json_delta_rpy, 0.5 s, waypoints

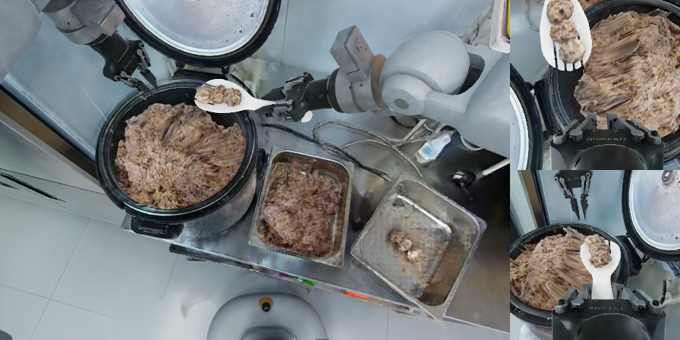R 531 26 411, 37 67 -65, 89 -45 4, 32. L 595 261 389, 9 -20 -97, -83 52 -19, 16. Camera 180 52 876, 40 -1 -91, -4 -100 0

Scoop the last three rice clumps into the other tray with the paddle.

{"right": {"position": {"x": -4.3, "y": -199.8, "z": -105.5}, "rotation": {"roll": -3.9, "pitch": -2.9, "yaw": -5.9}, "grip": 0.00}, "left": {"position": {"x": -0.1, "y": 0.7, "z": -0.4}, "rotation": {"roll": 0.0, "pitch": 0.0, "yaw": 0.1}}}
